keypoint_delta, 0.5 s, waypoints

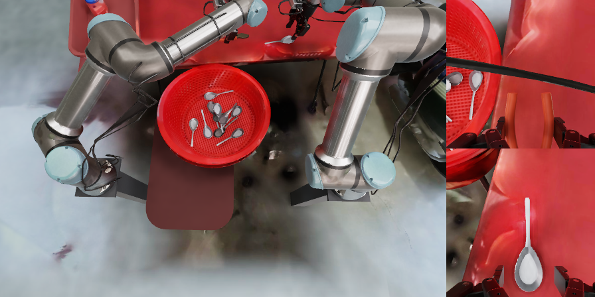R 300 918 847, -25 97 -6, -25 0 97, 65. L -2 878 796, -27 96 -5, -17 0 99, 60. Camera 977, -1 95 30, 100 1 0

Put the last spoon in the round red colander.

R501543502501499496497499504 L499500500507501459493501539
